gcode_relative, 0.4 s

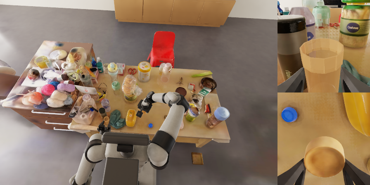R 395 -86 166, 0 0 -100, 44 90 0, 47. L 311 221 96, 99 -11 1, -11 -99 0, 45. Camera -165 -45 1263, 56 1 -83, 5 -100 2

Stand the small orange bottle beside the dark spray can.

T1 G91 G1 X2.1 Y-10.4 Z-12.5 A0.4 B-0.3 C-0.7 S2.4
T2 G91 G1 X-2.8 Y8.6 Z-5.6 A0.1 B-0.1 C1.0 S0.0
